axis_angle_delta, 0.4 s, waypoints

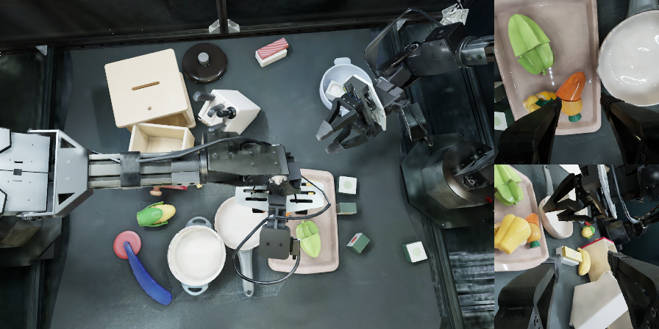R 75 -183 146, -59 77 -25, 27 48 83, 48. L -31 -91 73, -19 -11 -98, 14 98 -13, 42. Camera -97 -12 714, 24 -3 -97, -9 -100 1

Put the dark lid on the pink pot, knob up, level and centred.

right position: 0.0 0.0 0.0; rotation: -0.61 -0.50 0.61 0.1; gripper: 4.9
left position: 4.6 -0.4 6.3; rotation: 0.09 0.01 1.00 10.2; gripper: 4.7
